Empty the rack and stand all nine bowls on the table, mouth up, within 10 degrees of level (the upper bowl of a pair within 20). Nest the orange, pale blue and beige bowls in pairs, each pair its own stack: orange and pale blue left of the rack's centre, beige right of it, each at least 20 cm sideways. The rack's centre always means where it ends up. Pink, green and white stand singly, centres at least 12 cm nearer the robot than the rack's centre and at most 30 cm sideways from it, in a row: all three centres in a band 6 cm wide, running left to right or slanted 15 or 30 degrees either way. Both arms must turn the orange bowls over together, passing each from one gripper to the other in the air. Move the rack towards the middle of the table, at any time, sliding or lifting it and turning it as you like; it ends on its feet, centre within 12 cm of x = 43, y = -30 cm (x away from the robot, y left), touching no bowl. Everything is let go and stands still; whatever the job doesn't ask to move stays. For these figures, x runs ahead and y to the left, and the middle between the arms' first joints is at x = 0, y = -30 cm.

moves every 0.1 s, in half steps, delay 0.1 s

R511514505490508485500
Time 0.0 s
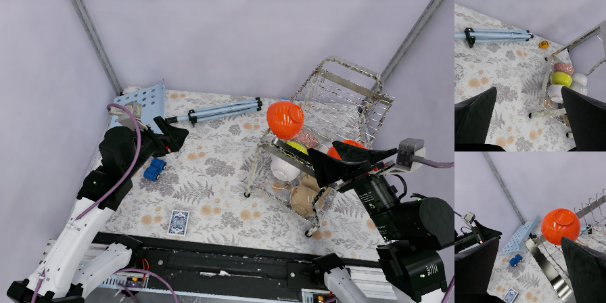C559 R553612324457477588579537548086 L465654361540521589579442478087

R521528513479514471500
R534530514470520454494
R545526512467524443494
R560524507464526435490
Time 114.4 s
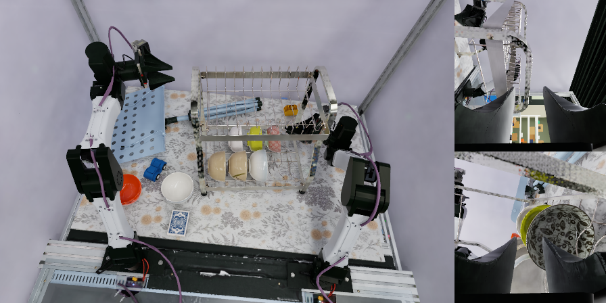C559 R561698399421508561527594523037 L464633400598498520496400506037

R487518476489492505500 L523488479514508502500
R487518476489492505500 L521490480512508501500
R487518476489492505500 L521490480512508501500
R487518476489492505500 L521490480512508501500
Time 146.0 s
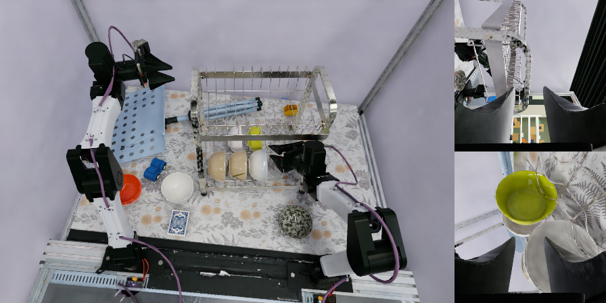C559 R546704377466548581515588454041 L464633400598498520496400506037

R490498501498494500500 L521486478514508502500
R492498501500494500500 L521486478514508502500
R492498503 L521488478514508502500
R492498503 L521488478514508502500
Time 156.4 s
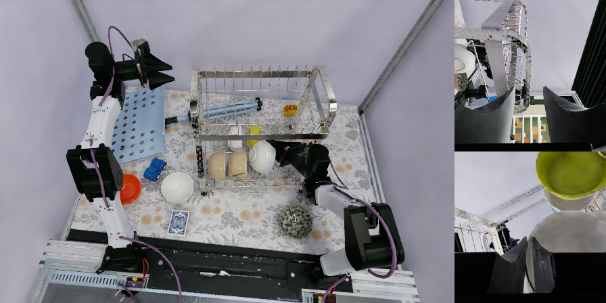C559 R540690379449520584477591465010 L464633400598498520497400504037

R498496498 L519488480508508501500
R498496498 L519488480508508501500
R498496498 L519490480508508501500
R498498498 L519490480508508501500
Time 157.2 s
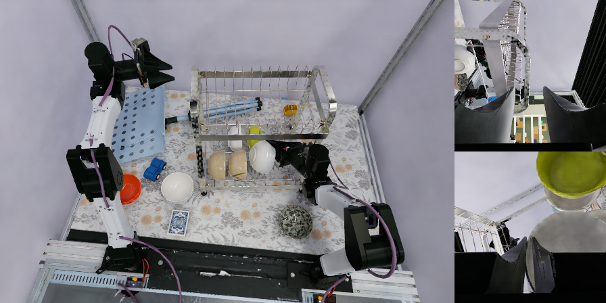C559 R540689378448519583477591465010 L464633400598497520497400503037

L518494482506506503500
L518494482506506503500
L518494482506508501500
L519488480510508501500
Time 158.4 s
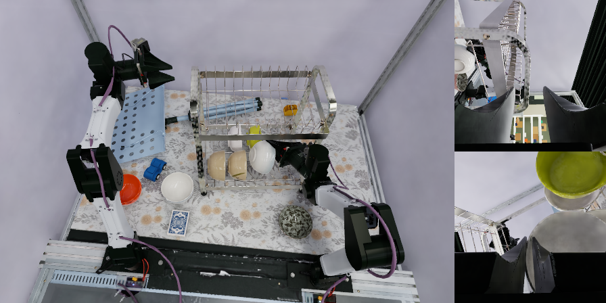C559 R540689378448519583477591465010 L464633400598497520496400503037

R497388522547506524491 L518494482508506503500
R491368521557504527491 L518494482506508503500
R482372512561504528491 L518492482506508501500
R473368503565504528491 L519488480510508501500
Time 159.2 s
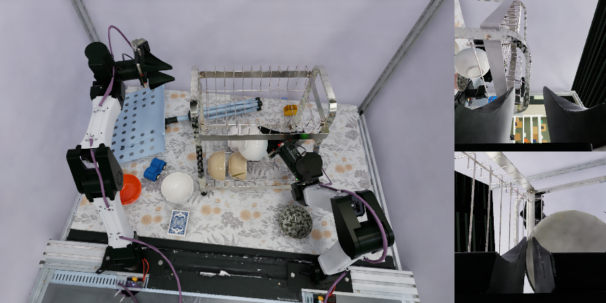C559 R528667374445473579461592503010 L464633400598497520497400504037

R407496390530510471491 L518492482508508501500
R411504392525512461491 L518492482508506501500
R410504396528514451491 L518492482508506501500
R405520403525516443491 L518494482506506503500
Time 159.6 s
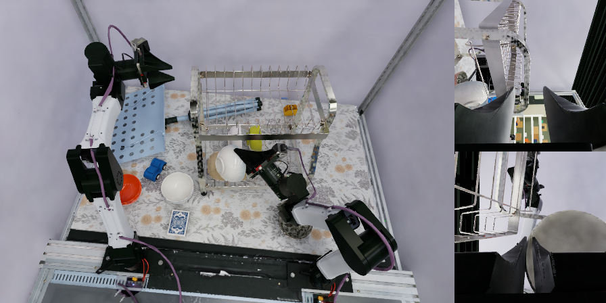C559 R509667353435469570471594515010 L464633400598497520496400503037

R391524422527518431491 L518494482506508503500
R379522434530520423491 L518492482506508501500
R374532464529522413491 L519488480510508501500
R371534486532522409491 L519486480512508501500
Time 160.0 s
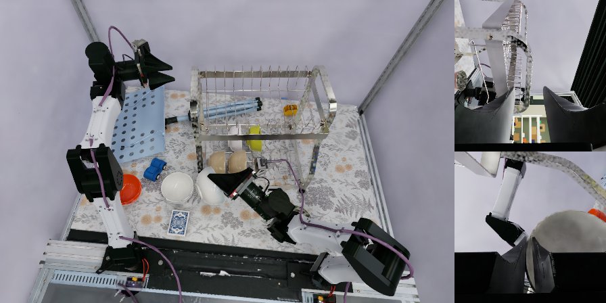C559 R489669333425480563497596527010 L464633400598498520497400505037

R382542507532524405491 L519490480510508501500
R389566520531526401491 L519490480508508501500
R399580532531526397491 L519490480508508501500
R411578537531524397491 L518492482508508501500
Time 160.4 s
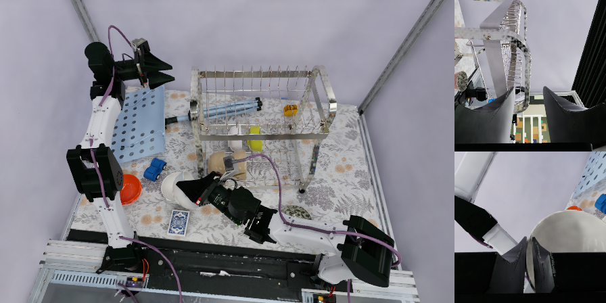C559 R468670329423498564531586540010 L464633400598497520497400504037

R426570545533522399491 L518492482508506501500
R437564551535520402491 L518492482508506501500
R451568554537520402491 L518494482506508503500
R458574559537518402491 L518494482506508503500
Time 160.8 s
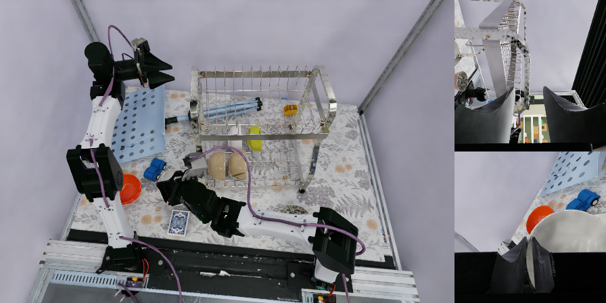C559 R452679334431519569564560547010 L464633400598497520497400503037

R472584561536518404491 L518492482508508501500
R484588564534518406491 L519488480510508501500
R504588567531518417491 L519488480512508501500
R517584571527518429491 L519490480510508501500
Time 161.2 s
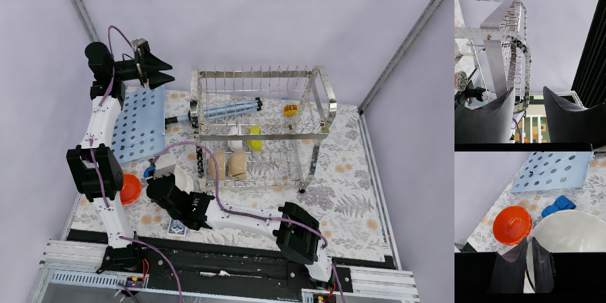C559 R442691341444533576583526550010 L464633400598497520497400504037

R529578556521516448491 L518490482508508501500
R529568544517514464491 L518492482508508501500
R523528529513512479491 L518492482508506501500
R515496522509510489491 L518492482508506501500
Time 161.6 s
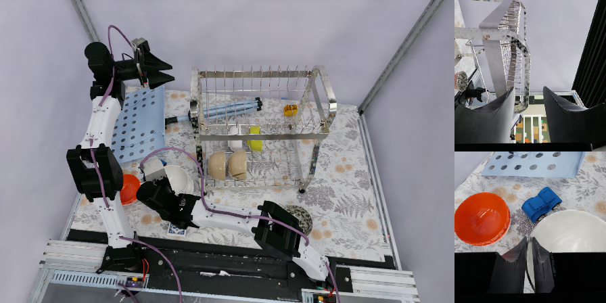C559 R441705345452540579587506550010 L464633400598497520497400503037

R518486520509510491491 L518494482506508503500
R518486520509508491491 L518494482506506503500
R518486520509508491491 L518492482508508501500
R518488520509510491491 L519488480510508501500
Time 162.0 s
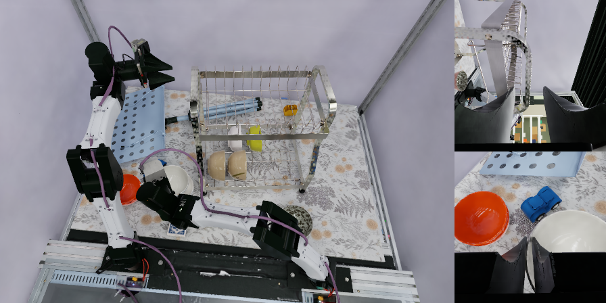C559 R441705345453540579587505550010 L464633400598498520497400505037

R518488520509508491491 L519486480512508501500
R518486520509508491491 L519490480510508501500
R518486520509510491491 L518490482508508501500
R518488520509510491491 L518490482508508501500
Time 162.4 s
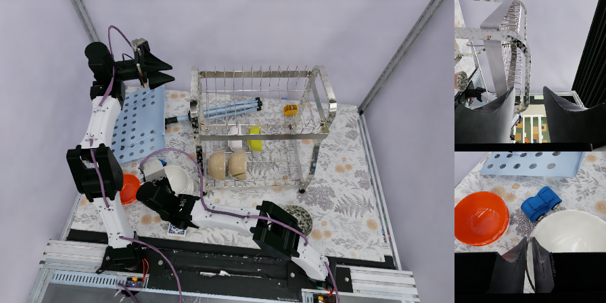C559 R441705345453539579587505550010 L464633400598497520497400503037

R518488520509508491491 L518492482508508501500
R518488520509508491491 L518492482508508501500
R518488520509510491491 L518492482508508501500
R518488518507510491491 L518494482506508503500
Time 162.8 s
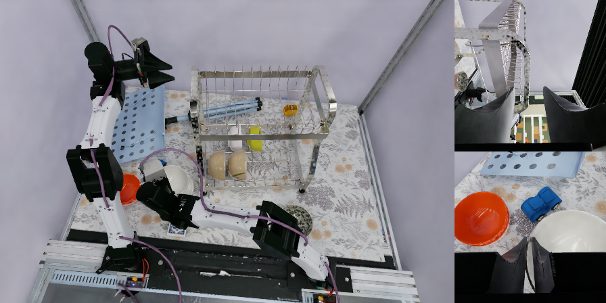C559 R441705345453539579587505550010 L464633400598497520497400503037

R518488518507510491491 L518494482506506503500
R518488518507508491491 L518494482506506503500
R518488520509510491491 L519490480508508501500
R518488518509510489491 L519486480510508501500
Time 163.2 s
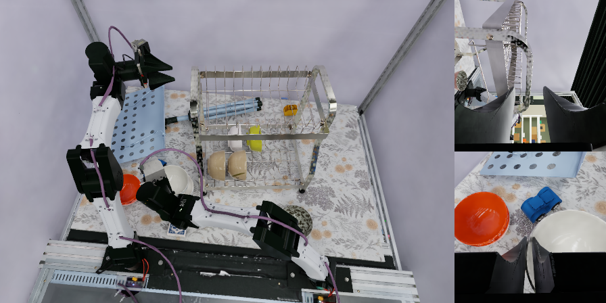C559 R441705345453539579587505550010 L464634400598498520497400505037

R518488518507508491491 L519484480512508501500
R518488520507508491491 L519488480510508501500
R518488520507510491491 L519488480510508501500
R516516520509510491491 L519488480510508501500
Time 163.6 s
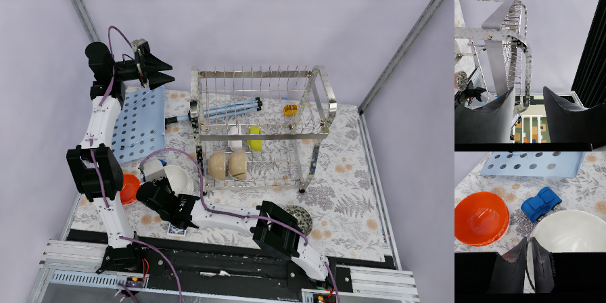C559 R441705345453539579587505550010 L464633400598498520497400504037

R514542520509510493491 L519488480508508501500
R516562520509510493491 L519490480508508501500
R520582519507510489491 L519490480508508501500
R524578517506510485491 L518490482508508501500
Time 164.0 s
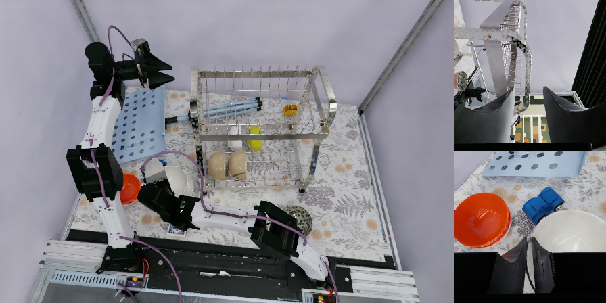C559 R440709346452538579587507550010 L464633400598497520497400504037

R524558517508510487491 L518490482508506501500
R520524517507508489491 L518492482508508501500
R518502516507508489491 L518492482508508501500
R518500516507508489491 L518492482508508501500
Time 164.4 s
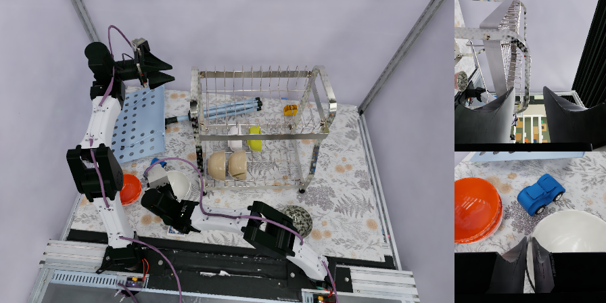C559 R441716346453538579587506549010 L464633400598497520497400503037

R518500516507508489491 L518494482506508503500
R518500516507508489491 L518494482506506503500
R518500516507508489491 L518494482506506503500
R518500516507508489491 L519490480510508501500
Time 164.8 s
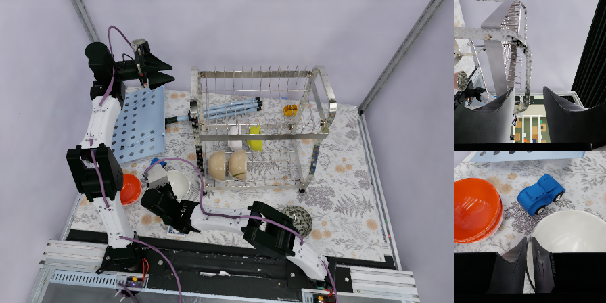C559 R441716346453538579587506549010 L464633400598498520497400505037

R518500516507508489491 L519486480512508501500
R516500516505508489491 L519484480512508501500
R513502512505506491491 L519486480510508501500
R509502509503504492491 L519486480508508501500
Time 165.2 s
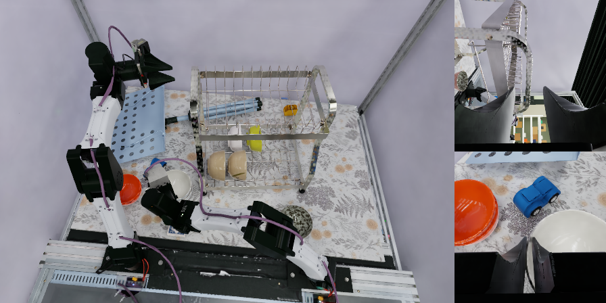C559 R442716347455538581588503547010 L464633400598498520497400504037

R507500509503502494491 L519488480508508501500
R505502507 L519488480508508501500
R505502507 L519488480510508501500
R505502507 L519488480510508501500
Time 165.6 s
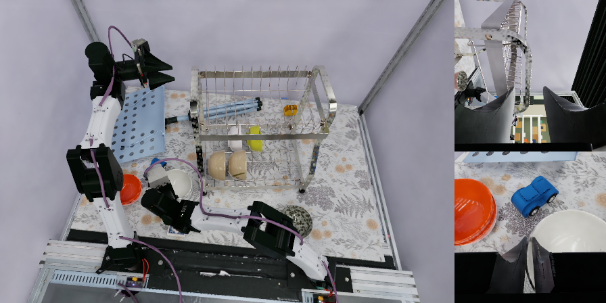C559 R443716347456538581588501547010 L464633400598498520497400504037

R505500507 L519488480510508501500
R505502507 L519490480508508501500
R503500506 L518490482508508501500
R503500506 L518492482508508501500
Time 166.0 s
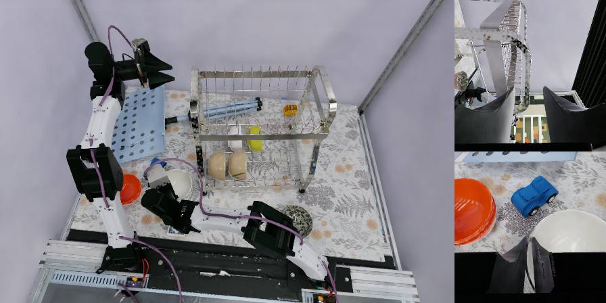C559 R443716347456538581588501547010 L464633400598497520497400503037

R503500506 L518492482508508501500
R503502506 L518492482508506501500
R503502506 L518494482506506503500
R503500506 L518494482506506503500
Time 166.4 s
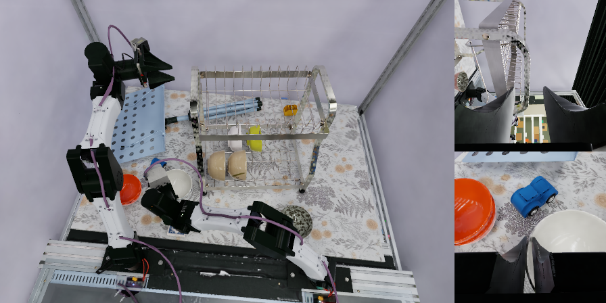C559 R443716347456538582588501547010 L464633400598497520497400503037

R501500504 L518492482506508501500
R501498504 L519486480510508501500
R501498504 L519484480510508501500
R501498504 L519488480510508501500
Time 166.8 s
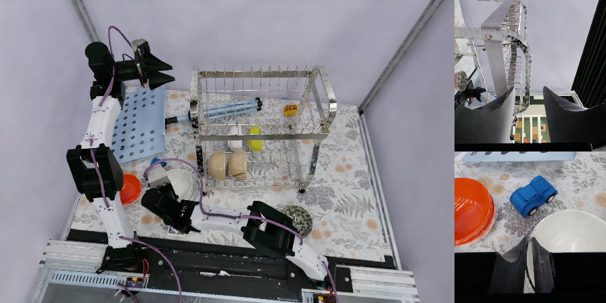C559 R443716347456538582588500547010 L464633400598498520497400504037

R501498504 L519490480508508501500
R501498504 L519488480508508501500
R501498504 L519490480508508501500
R502498502 L518490482508508501500
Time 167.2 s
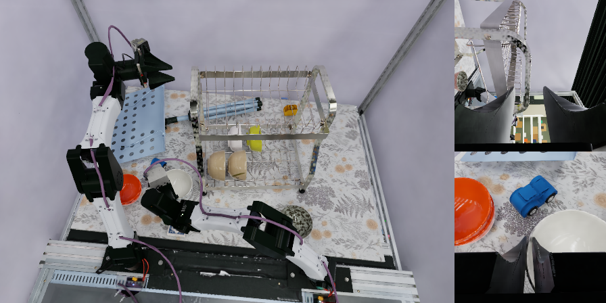C559 R443716347456538582588500547010 L464633400598497520497400504037

R502498502 L518492482508508501500
L518492482508506501500
L518492482508506501500
L518494482508508503500
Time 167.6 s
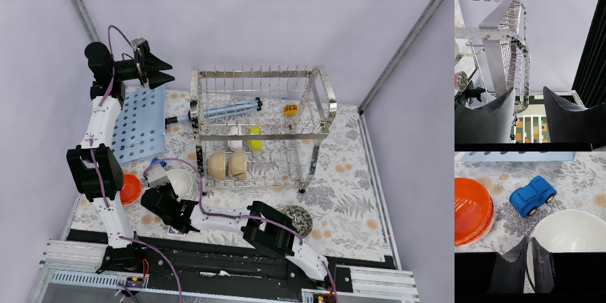C559 R443716347457538582588500547010 L464633400598497520496400503037

L518494482508508503500
L518492482508506501500
L519488480508508501500
L519488480510508501500
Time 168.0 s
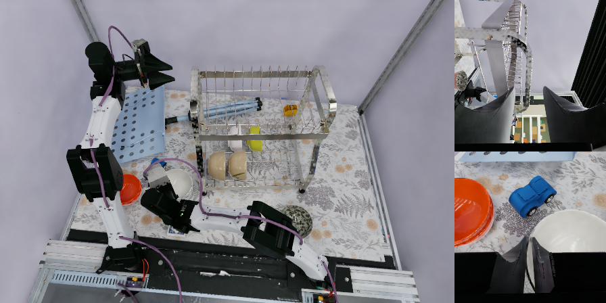C559 R443716347457538582588500547010 L464633400598498520497400504037

L519488480510508501500
L519490480508508501500
L519490480508508501500
L518490482508508501500
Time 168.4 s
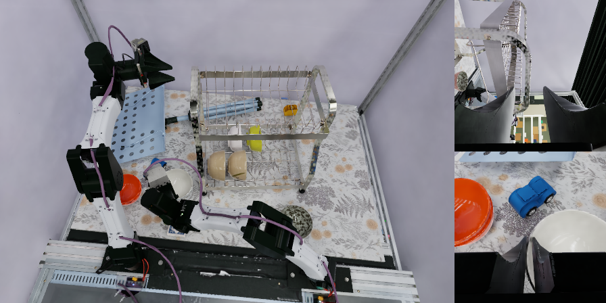C559 R443716347457538582588499547010 L464633400598497520497400504037

L518492482508508501500
L518492482508506501500
L518492482508506501500
L518494482506506503500
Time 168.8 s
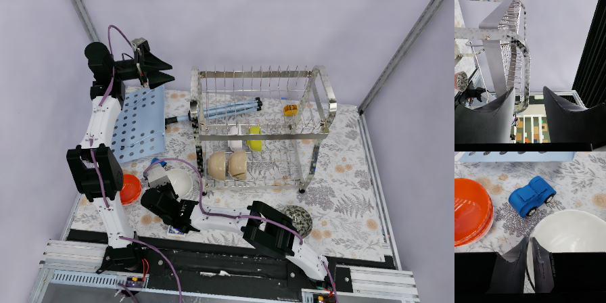C559 R443716347457538582588499547010 L464633400598497520497400503037

L518494482506508503500
L518492482506508501500
L519488480510508501500
L519486480512508501500
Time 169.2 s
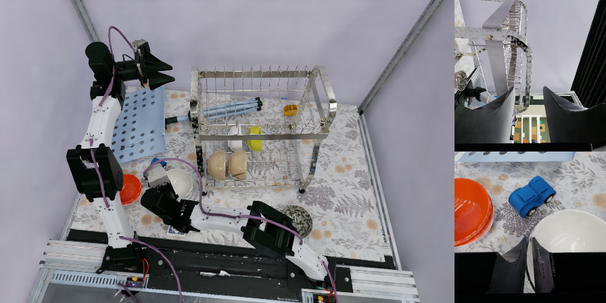C559 R443716347457538582588499547010 L464633400598498520497400505037

L519488480510508501500
L519490480508508501500
L519490480508508501500
L518490482508508501500
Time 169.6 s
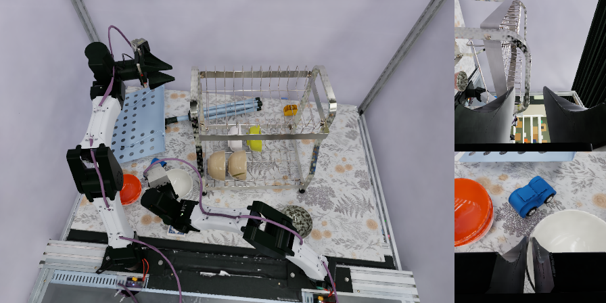C559 R443716347457538582588499547010 L464633400598497520497400504037

L518492482508508501500
L518492482508506501500
L518492482508506501500
L518494482508506503500
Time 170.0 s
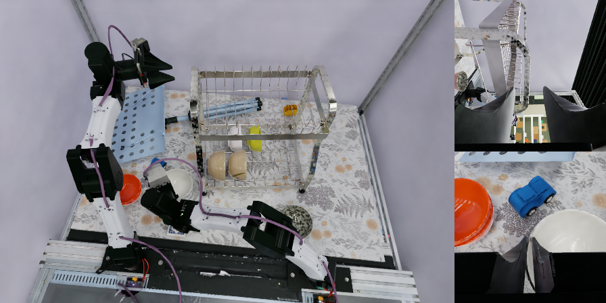C559 R443716347457538582588499547010 L464633400598497520496400503037

L518494482508508503500
L518492482508508501500
L519488480510508501500
L519486480510508501500
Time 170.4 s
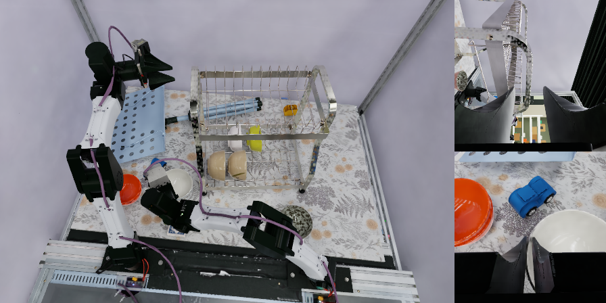C559 R443716347457538582588499547010 L464633400598498520497400504037

L519490480508506501500
L518490482508508501500
R500500500500500500519 L518490482508508501500
R500500500500500500519 L519490480508508501500
R500500500498500500518 L518490482508506501500
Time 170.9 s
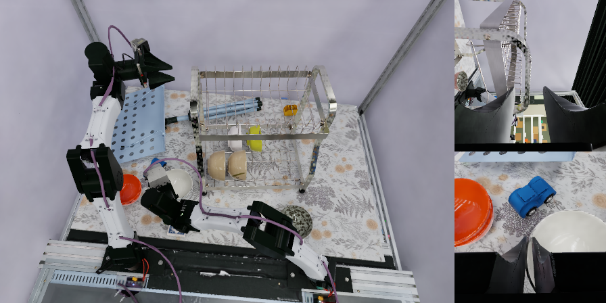C559 R443716348457538582589499546018 L464633400598497520497400503037

L518492482508506501500
R499504494 L518492482508508501500
R499508492 L518492482506508501500
R499510492 L518492482508506501500
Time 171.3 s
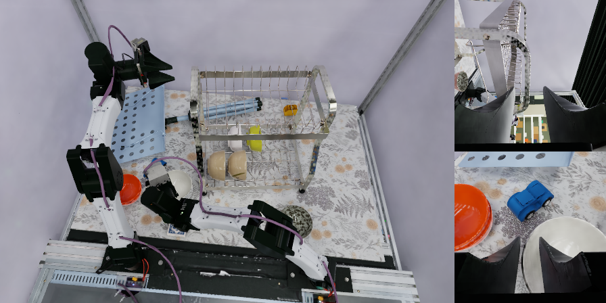C559 R443715349458537583589499546028 L464633400598497520497400503037

R501480490 L518494482506506503500
R505450491495498495500 L518494482506508503500
R519416494496504500500 L518492482506508501500
R534388498498510504500 L519488480510508501500
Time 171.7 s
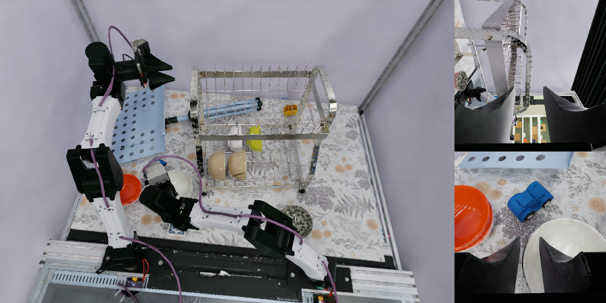C559 R443713349458538583589499545028 L464633400598498520497400505037

R577380494500516514500 L519486480510508501500
R608378487501522522500 L519490480510508501500
R634382475503524537505 L519490480508508501500
R639388467506524549505 L519490480508506501500
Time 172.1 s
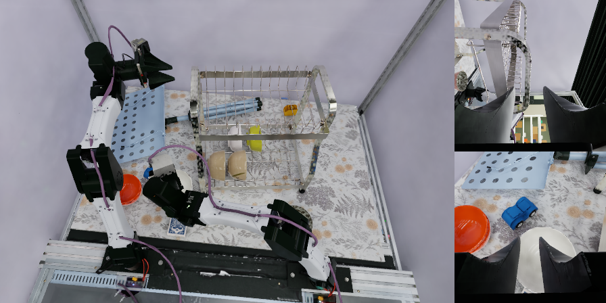C559 R453695349463534586592502539028 L464633400598497520497400504037

R640412473508522565506 L518492482508506501500
R637430483510522578500 L518492482508508501500
R624462506510516584500 L518492482508508501500
R610482524509510588500 L518492482508506501500
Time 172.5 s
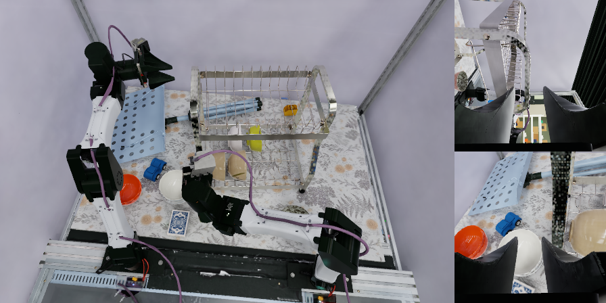C559 R477681346467519592593525528035 L464633400598497520497400503037

R598496541511506588505 L518494482506506503500
R591502546515502587505 L518494482506508503500
R590498554520496585506 L518494482506508501500
R591492558524492586500 L519488480510508501500
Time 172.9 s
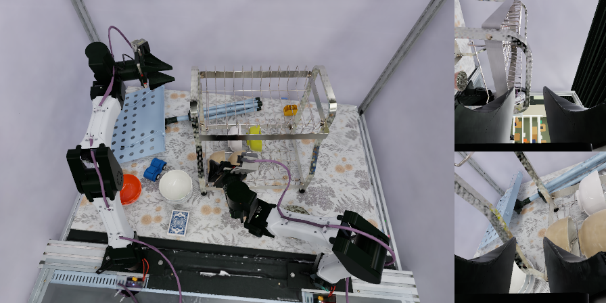C559 R497683356476503597582554519039 L464633400598498520497400505037

R588476572526488580500 L519486480510508501500
R581472581529482574500 L519490480508508501500
R560464598526476562500 L518490482508508501500
R545458608526470552500 L518490482508508501500
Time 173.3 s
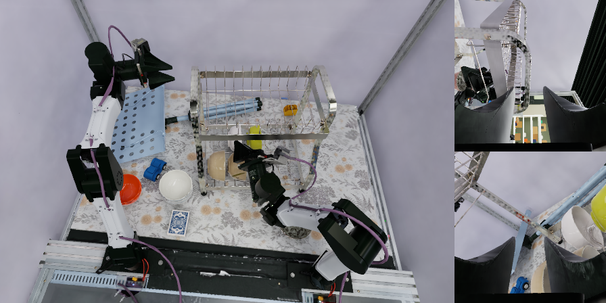C559 R518680373487483598560577521042 L464633400598497520497400504037

R536488615507466539500 L518492482508506501500
R529514621492464531500 L518492482508508501500
R539560604467464522500 L518492482508508501500
R547598591447466520500 L518492482508506501500
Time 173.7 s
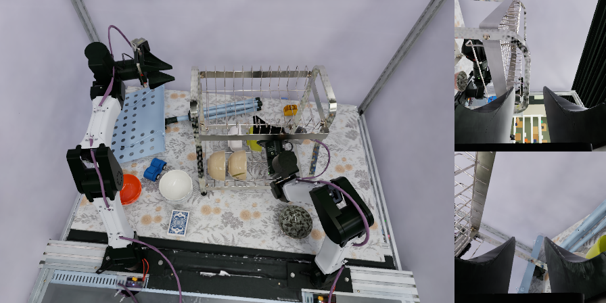C559 R533676395491474596544586527042 L464633400598497520496400503037

R533614559434468516500 L518494482508506503500
R518614533427470517500 L518496482506506503500
R489614507426470515500 L518494482506508503500
R473610489426470513500 L519488480508508501500
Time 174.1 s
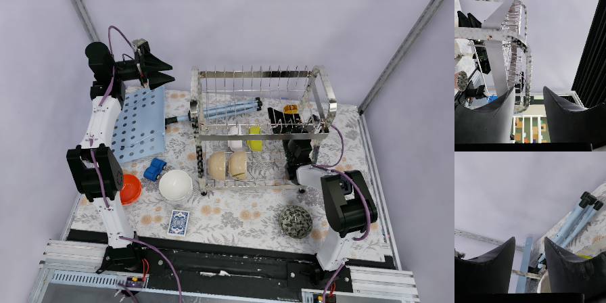C559 R546686408488495599536593509042 L464634400598498520497400505037

R467594478432472514500 L519486480510508501500
R468578470438476514500 L519484480512508501500
R470554470452480512500 L519486480510508501500
R473536470462482511500 L519486480510508501500
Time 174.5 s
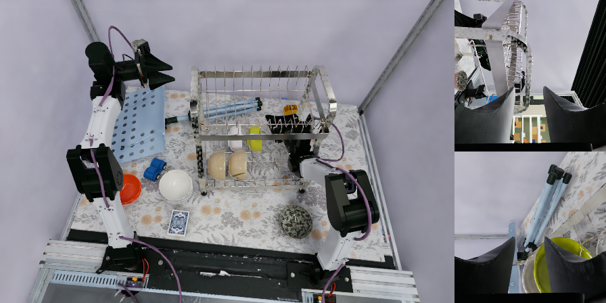C559 R545698408482523595533593484042 L464634400598498520497400505037

R473526472475486509500 L519486480510508501500
R477522475485488506500 L519488480510508501500
R477514477491490505500 L519488480510508501500
R476506479495490505500 L519488480510508501500
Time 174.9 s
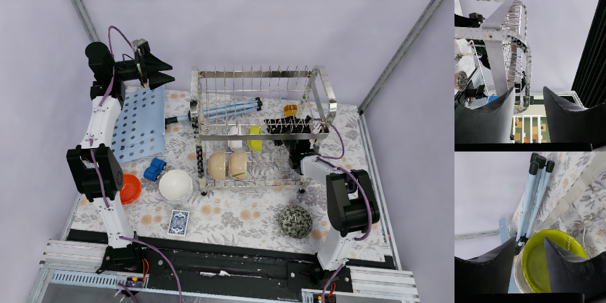C559 R545702407480534592533591474042 L464633400598498520497400504037

R476506479495490505500 L519488480508508501500
R476506479495490505500 L519488480508508501500
R476506479495490507500 L519490480508508501500
R476506479495490507500 L519490480508508501500
